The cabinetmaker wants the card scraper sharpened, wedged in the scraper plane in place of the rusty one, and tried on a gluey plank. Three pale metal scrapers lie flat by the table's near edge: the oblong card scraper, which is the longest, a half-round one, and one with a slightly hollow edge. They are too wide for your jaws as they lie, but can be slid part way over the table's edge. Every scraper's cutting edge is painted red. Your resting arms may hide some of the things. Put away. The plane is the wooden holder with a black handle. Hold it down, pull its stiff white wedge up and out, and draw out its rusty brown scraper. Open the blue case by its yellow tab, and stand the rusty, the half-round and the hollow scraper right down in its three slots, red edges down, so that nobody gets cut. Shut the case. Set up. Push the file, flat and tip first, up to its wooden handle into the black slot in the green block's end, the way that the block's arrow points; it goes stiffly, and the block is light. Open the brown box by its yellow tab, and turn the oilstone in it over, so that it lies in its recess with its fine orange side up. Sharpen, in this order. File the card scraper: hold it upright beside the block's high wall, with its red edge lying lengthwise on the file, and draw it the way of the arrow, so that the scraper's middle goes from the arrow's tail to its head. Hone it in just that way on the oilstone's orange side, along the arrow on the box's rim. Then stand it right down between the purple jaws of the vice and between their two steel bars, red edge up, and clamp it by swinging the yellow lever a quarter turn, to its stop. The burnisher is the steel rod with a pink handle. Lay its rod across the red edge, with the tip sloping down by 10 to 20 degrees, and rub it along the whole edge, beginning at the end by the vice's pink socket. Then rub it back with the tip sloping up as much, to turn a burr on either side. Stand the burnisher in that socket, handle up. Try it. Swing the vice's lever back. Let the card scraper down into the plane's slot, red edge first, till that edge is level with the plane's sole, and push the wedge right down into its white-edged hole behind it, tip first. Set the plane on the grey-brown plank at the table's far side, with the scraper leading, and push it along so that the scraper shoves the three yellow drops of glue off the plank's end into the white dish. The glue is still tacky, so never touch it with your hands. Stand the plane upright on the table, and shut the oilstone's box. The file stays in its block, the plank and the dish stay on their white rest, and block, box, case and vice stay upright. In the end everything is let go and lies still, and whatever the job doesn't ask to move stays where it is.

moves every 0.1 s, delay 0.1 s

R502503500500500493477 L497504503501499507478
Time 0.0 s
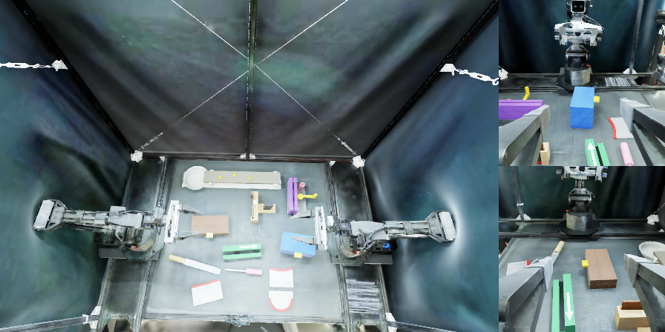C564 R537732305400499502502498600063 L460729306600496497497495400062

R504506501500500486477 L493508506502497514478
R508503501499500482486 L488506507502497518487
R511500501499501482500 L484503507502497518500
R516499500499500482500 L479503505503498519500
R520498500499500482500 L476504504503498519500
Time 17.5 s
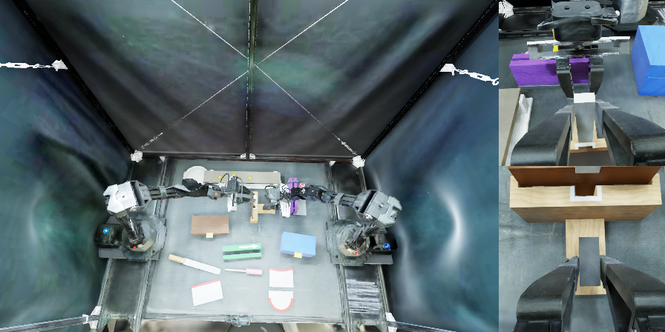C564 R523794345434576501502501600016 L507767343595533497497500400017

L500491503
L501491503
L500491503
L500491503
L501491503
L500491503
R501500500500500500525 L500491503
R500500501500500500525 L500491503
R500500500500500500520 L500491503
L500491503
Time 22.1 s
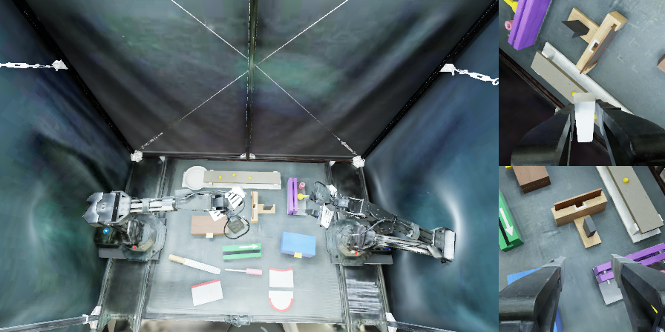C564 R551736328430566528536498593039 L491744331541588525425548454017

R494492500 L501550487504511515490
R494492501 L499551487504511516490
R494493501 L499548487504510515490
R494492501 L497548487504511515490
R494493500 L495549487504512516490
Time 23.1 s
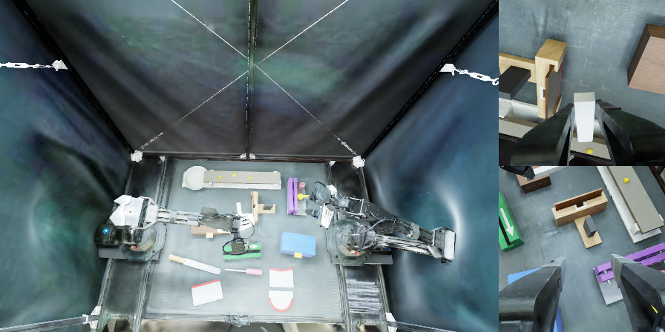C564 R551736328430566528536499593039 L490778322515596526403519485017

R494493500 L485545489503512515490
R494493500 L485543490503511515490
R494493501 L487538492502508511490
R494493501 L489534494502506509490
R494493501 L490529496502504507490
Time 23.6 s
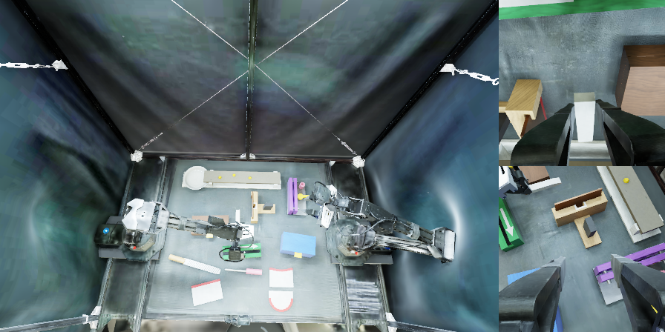C564 R551736328430566528536499593039 L487792318503596528400504498017

R494493500 L491524497501504506490
R494493500 L492521497501503504490
R494493500 L493519499501502504490
R494493501 L493519499501502504490
R494493501 L493518499501501503490
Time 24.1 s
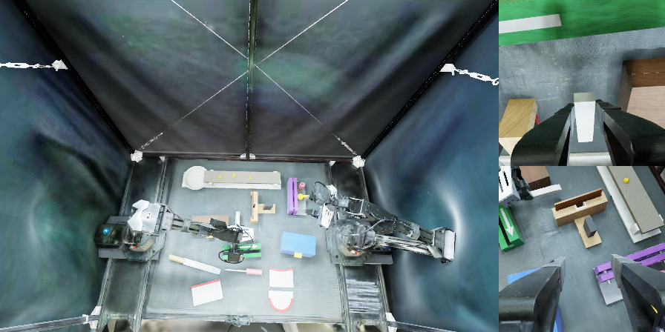C564 R551736328430565528536499593039 L487798318502596528400501501017

R495495501 L493517498501501503490
R495496500 L493517498501501503490
R495496500 L492515498501501503490
R495496501 L493512499501501503490
R495496500 L492510499501501504490
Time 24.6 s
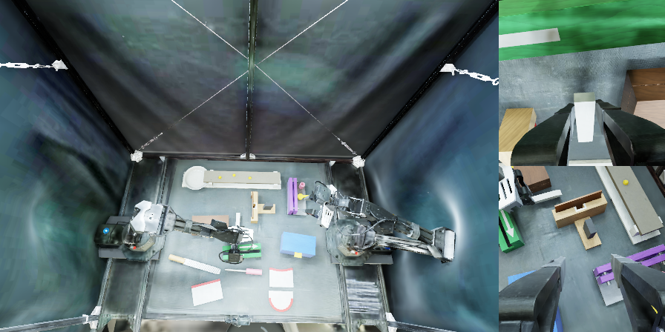C564 R551735328430565528536499593039 L487801318502596529400502501017

R495496500 L493509499501501504490
R495496500 L493508498500501503490
R495496500 L493508498
R495496500 L494508499501501503490
R495496500 L493507499501501503490
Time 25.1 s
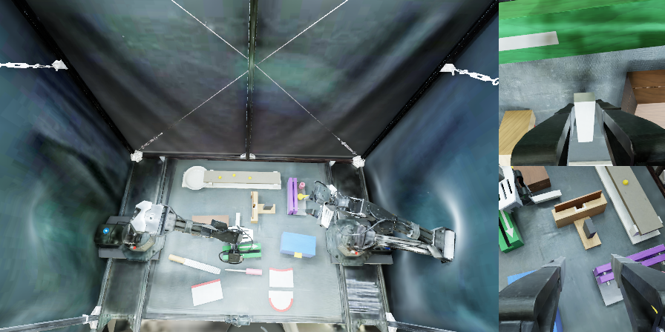C564 R551735328430565528536498593039 L487802318502596529400501501017

R495496500 L493507499501501503490
R495496500 L493507499501501503490
R495496500 L493508499501501503490
R495496500 L493507499501501503490
R495496500 L493507499501501503490
R495496500 L493507498500501503490
R495496500 L493511498500501503490
R495496500 L493514499501501503490
R495497500 L493516499501500503490
R495496500 L492517499501500504490
R495496500 L492517499501501504490
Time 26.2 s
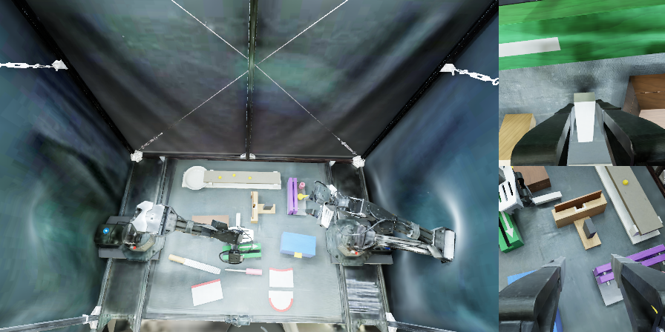C564 R551735328430565528536498593039 L487804318502596529400502501017

R495496500 L492517499501501503490
R495496500 L493514499500501503490
R495496500 L492511499501501503490
R495496500 L492510499501501504490
R495496500 L492509499501501504490
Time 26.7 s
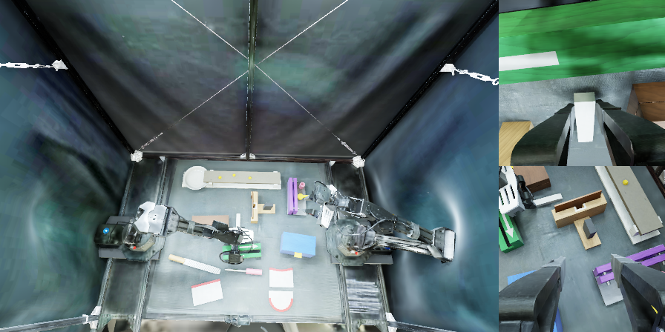C564 R551735328430565528536498593039 L487806318502596529400502501017

R496497500 L492510498500501503490
R497498499 L492509499500500503490
R498498499 L492510499500500504490
R498499500 L492509499500500503490
R498499500 L492509498500501503490
R498499500 L492510498500501504490
R498499500 L492509499500500503490
R499498500 L492509499500500503490
R499498500 L492510499500500504490
R499498500 L492510498500501504490
R499498500 L492509498500501503490
L492509498500500503490
L491510499500500504490
L491510499500500504490
L492509498500500504490
R499500500500500500460 L492510498500500504524
R499500500500500499460 L492509498500501503524
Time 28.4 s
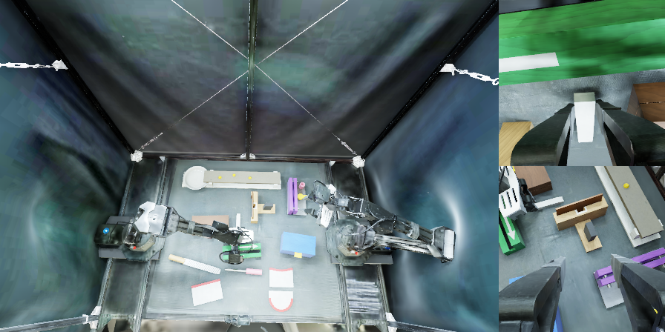C564 R550734328429565528535499594033 L487806318502596529400502502019

R499499500500500500474 L492509498500501503519
R500500500500500500494 L492508500501501503500
L492508500501500503500
L492508500501500503500
L492508499501501503500
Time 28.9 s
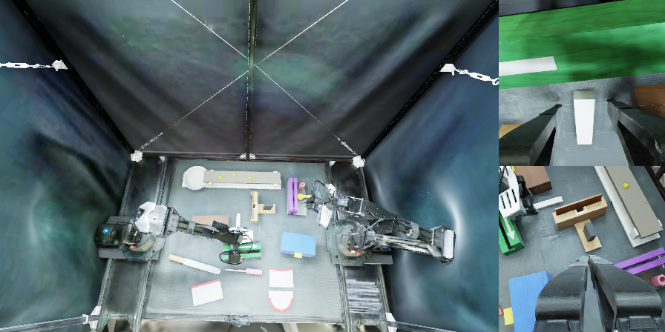C564 R550734328429565528535498594000 L487807318502596529400502501039

L492507499500501503500
L492507499500501504500
R499502495498502497500 L494493498500500503500
R498504490495505493500 L497477498500500501500
R497505486494505491500 L501464497
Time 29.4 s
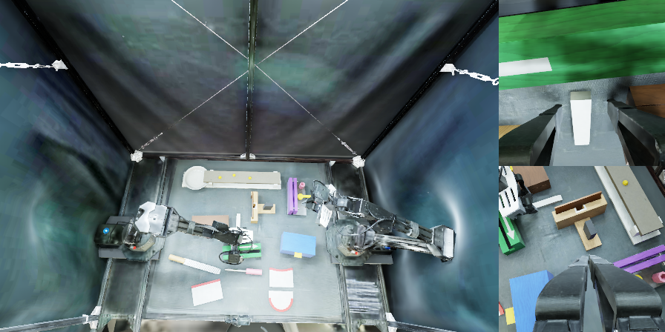C564 R550735327431567528538500593000 L486806318500596529400500501039

R498503490497503493500 L502469498500501498500
R499500493499504494500 L500468496499496495500
R498498494499507495500 L497464494497492492500
R497497493499505496500 L496467494497492492500
R497498491500508496500 L492468494496490490500
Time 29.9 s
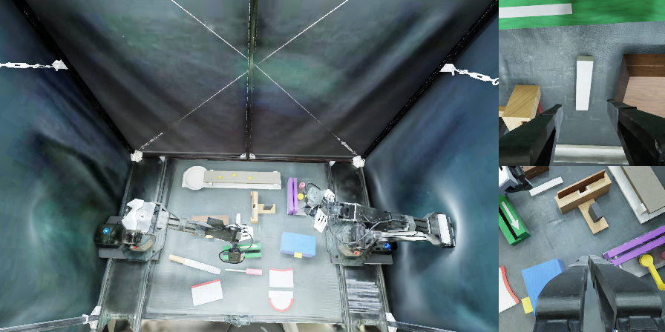C564 R549736323440575529545502589000 L487791317506596527400508494039

R497498490500513495500 L487471493495487490500
R496499483500516493500 L485468493494485488500
R497499481501519491500 L484469492493485488500
R497499481501520491500 L483470492492484488500
R497500480501520491500 L481472492492484488500
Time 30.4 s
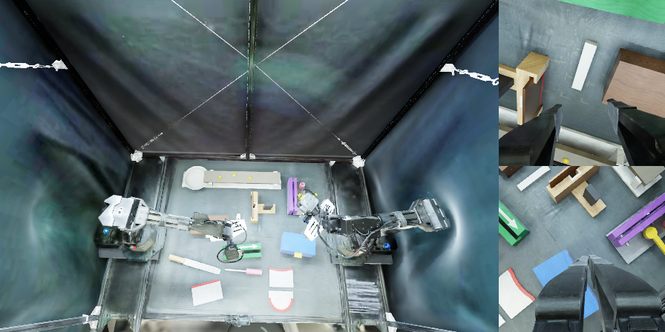C564 R548736316457582539565499576000 L483776314519596521407525471039

R498501481501521491500 L481473492491485488500
R498500481501521491500 L481474492491485488500
R499499480503521493500 L480476492490485489500
R500498478505521495500 L479478493490486489500
R502495476509520498500 L478480493489486489500
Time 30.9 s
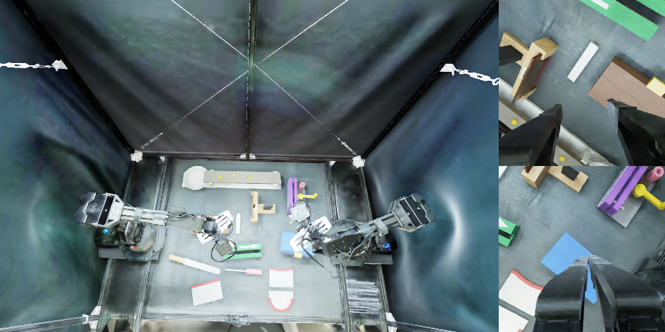C564 R546738306483585549585488551000 L476761311535593514425537445039

R503493475512520501500 L478481492489486489500
R505493474514518504500 L478482493488486490500
R506494473515517506500 L478485492488486491500
R505497472516516507500 L478486493487486491500
R505501472516516507500 L478487493487487491500
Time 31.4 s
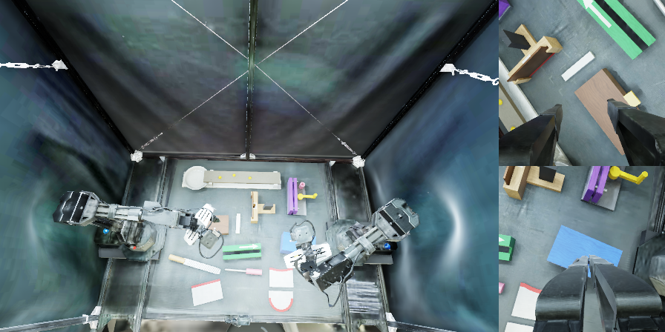C564 R547738293498575566596484521000 L467750308551586506447537423039

R502511473515514506500 L480490493487488492500
R499519475514513506500 L482493494488489493500
R499519481511510505500 L485498494491492495500
R499523487509506503500 L487499495492493496500
R499528490507504503500 L488501495491493497500
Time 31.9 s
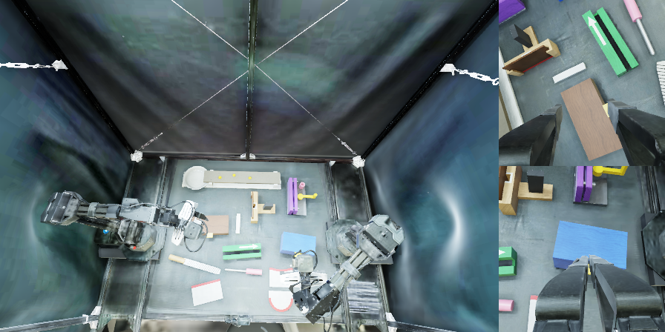C564 R546746281507561579599489500000 L459741306563578501467528410039

R499534492506504502500 L487501494491493497500
R501525496504503501500 L491503496494496498500
R503526498505502501500 L491504495493496498500
R505529499506502502500 L490504495492495498500
R506536498506503502500 L489503495491494498500
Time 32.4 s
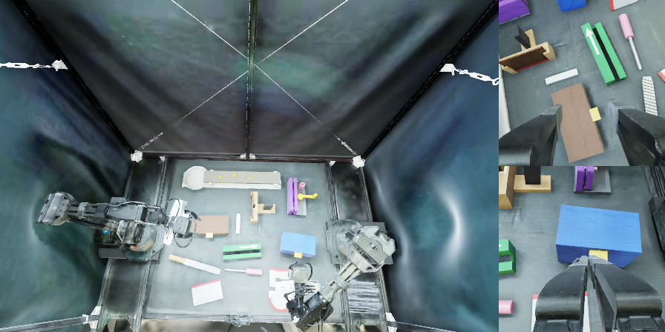C564 R545760277509555583600492494000 L453737304570572498478518404039

R505525499504502501500 L493505496493495499500
R507525501505502501500 L493506496493495499500
R510529502506503502500 L491506496492495499500
R511533503506503502500 L490504495491495498500
R510525503505502501500 L493506495493497499500
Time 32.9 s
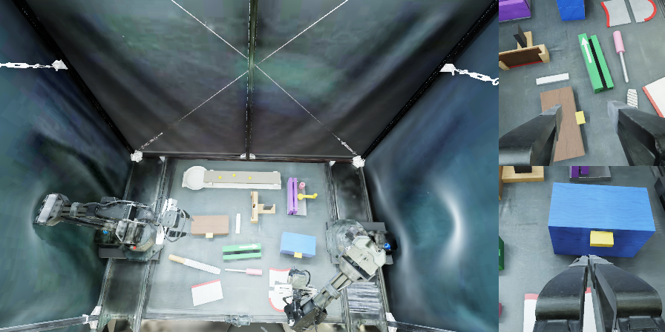C564 R546775276512550586599495489000 L448734303576565495488506401039

R509519504505502501500 L498509497497499501500
R510516505505502501500 L502512498499500503500
R510514505504502501500 L503512498500500504500
R509511505503501501500 L503512499500500504500
R508508505503501501500 L503512499501500504500
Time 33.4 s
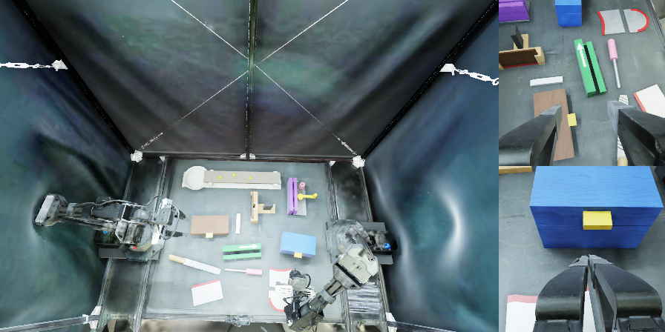C564 R549786276514546588599497486000 L446733302578562493491501400039

R507505504503501501500 L504513499501501504500
R507503505503501501500 L504513499501501505500
R506502504 L504513499501501505500
R506502504 L503512500501500504500
R506502504503500500500 L504512500501500504500
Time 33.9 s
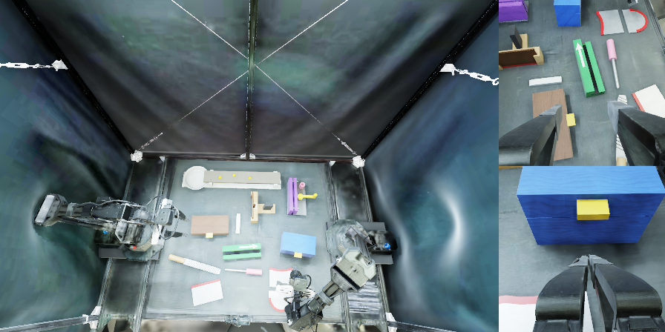C564 R550791277515544588599498484000 L446733302578562493491500400039

R506499504503500501500 L504512500501500504500
R505497504 L504512500501501504500
R504495504 L504512500501501504500
R504494503 L504512500501500504500
R503494504 L504513500501500505500
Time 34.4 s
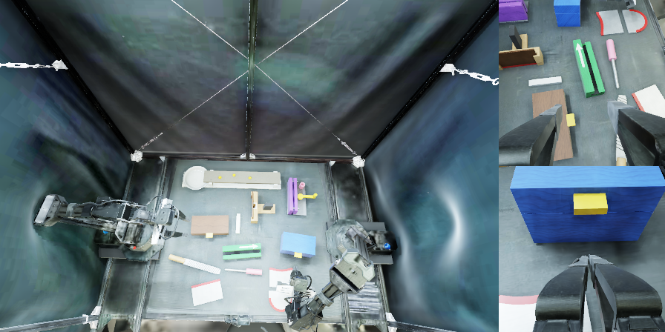C564 R551793277515543589599499484000 L446733302578562493490500400039

R503494504 L504512499501500504500
R503494502 L504512499501501504500
R502494502 L504512499502501504500
R502494502 L504513499502501505500
R502494502 L503512499501501504500
